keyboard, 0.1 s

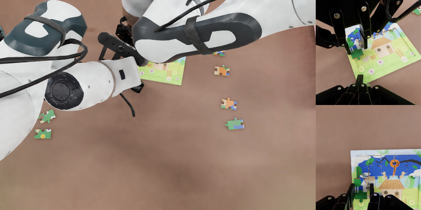R -34 836 452, -5 100 1, 98 5 -18, 30. L -64 846 386, 28 83 48, 83 4 -55, 0. Camera 866, 1 94 33, 100 -1 0

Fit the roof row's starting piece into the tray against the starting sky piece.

R> w1 x10
